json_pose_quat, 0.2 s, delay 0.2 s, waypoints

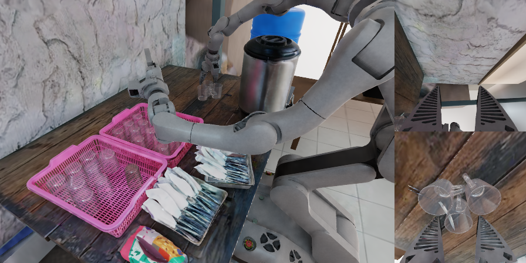R 656 -432 88, 22 -25 -94, 76 65 0, 92. L 721 63 373, 64 -74 18, -6 18 98, 92. Camera 150 787 681, 35 -72 -60, -90 -43 0
{"right": {"position": [0.656, -0.432, 0.088], "rotation": [0.155, 0.411, 0.896, -0.069], "gripper": 0.092}, "left": {"position": [0.721, 0.063, 0.373], "rotation": [0.729, 0.592, 0.245, 0.242], "gripper": 0.092}}

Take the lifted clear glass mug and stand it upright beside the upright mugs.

{"right": {"position": [0.662, -0.467, 0.171], "rotation": [0.178, 0.281, 0.942, -0.053]}, "left": {"position": [0.722, 0.063, 0.373], "rotation": [0.731, 0.591, 0.243, 0.241], "gripper": 0.093}}
